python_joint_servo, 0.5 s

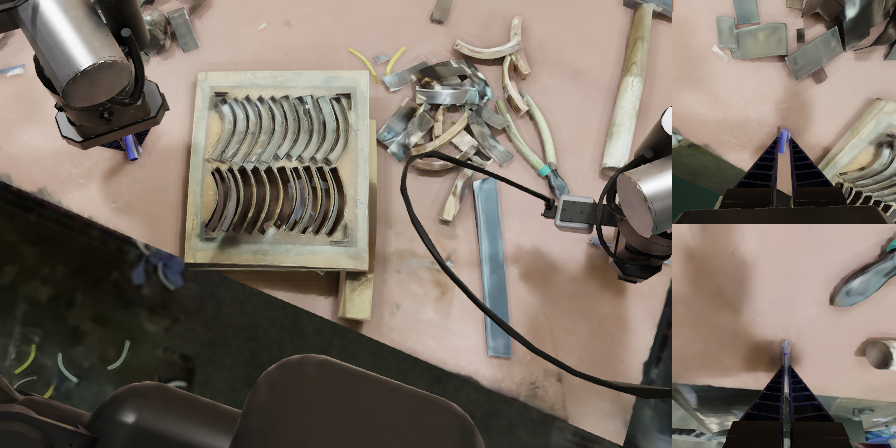R joints 79 -148 -85 -88 -93 82 -146, 431 -357 14, 1 -21 -98, 100 7 0, 7. L joints 83 130 88 -108 105 75 9, 339 305 13, 0 0 -100, 67 -75 -1, 17. Camera 141 47 854, 22 -3 -98, 32 -94 10
right.servo_j([1.381, -2.582, -1.490, -1.532, -1.628, 1.432, -2.540])
right.gripper.move(0.007)
left.servo_j([1.446, 2.276, 1.541, -1.887, 1.839, 1.305, 0.161])
left.gripper.move(0.017)

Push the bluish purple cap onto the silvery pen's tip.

right.servo_j([1.338, -2.561, -1.507, -1.523, -1.654, 1.484, -2.566])
right.gripper.move(0.000)
left.servo_j([1.399, 2.256, 1.570, -1.882, 1.879, 1.373, 0.169])
left.gripper.move(0.000)
